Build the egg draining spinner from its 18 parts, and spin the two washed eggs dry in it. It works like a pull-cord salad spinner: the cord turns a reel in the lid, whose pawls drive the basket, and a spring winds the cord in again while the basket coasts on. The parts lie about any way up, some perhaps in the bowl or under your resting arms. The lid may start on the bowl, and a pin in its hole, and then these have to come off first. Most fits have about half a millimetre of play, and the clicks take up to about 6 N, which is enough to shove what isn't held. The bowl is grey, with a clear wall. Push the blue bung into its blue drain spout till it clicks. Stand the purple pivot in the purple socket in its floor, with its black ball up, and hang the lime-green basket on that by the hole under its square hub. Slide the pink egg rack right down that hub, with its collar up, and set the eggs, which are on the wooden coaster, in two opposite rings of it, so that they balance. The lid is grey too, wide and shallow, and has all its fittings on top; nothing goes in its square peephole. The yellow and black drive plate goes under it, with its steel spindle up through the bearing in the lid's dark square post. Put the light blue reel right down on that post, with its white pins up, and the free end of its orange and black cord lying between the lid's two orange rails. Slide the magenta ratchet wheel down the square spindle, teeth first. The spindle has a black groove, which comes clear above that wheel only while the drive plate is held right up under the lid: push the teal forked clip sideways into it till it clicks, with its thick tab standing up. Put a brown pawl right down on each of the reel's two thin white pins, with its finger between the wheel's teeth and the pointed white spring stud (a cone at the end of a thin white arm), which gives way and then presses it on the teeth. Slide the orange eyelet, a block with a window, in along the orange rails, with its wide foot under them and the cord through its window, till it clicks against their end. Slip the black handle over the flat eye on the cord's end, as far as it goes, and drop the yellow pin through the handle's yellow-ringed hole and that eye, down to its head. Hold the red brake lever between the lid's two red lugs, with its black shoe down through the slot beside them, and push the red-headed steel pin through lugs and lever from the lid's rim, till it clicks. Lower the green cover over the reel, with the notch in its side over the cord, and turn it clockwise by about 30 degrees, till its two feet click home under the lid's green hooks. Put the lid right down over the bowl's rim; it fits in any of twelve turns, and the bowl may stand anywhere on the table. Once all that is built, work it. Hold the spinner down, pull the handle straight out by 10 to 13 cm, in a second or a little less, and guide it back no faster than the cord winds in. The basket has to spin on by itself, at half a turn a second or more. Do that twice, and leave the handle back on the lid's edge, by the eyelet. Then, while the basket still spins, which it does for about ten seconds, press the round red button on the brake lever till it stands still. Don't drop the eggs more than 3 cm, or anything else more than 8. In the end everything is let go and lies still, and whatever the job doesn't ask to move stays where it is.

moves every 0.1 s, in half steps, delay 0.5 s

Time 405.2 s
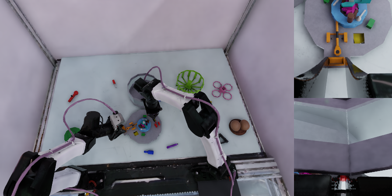C560 R502723348500600505596499527000 L467717332577549540545502411024

R485590485492498499500 L515502511
R485590485490498499500 L515502511
R485590485490498499500 L515502513
R485590485490498499500 L511502511
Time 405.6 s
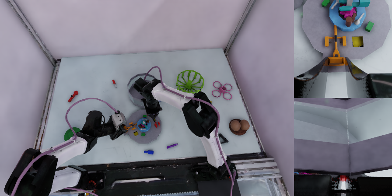C560 R502723348500600505596499527000 L469717332578549539544502410024

R485590485490498499500 L507502509
R485590485492498499500 L505502506
R485590485490498499500 L505502506
R485592485490498499500 L504502506
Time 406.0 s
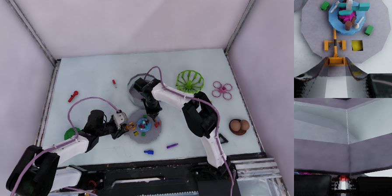C560 R502723348500600505596499527000 L471717333578549538544501410024

R485590485492498499500 L504502506
R485590485490498499500 L504502506
R485590485490498499500 L504502506
R485590485490498499500 L504502506
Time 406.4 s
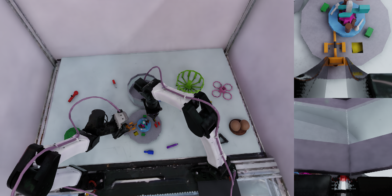C560 R502723348500600505596499527000 L471717333578549538544501410024

R485590485492498499500 L502502504
R485590485492498499500 L504502506
R485590485490498499500 L503500508
R485590485490498499500 L503500508
R485590485490498499500 L503500508
R485590485492498499500 L503500508
R485590485490498499500 L503500508
R485590485490498499500 L501500508
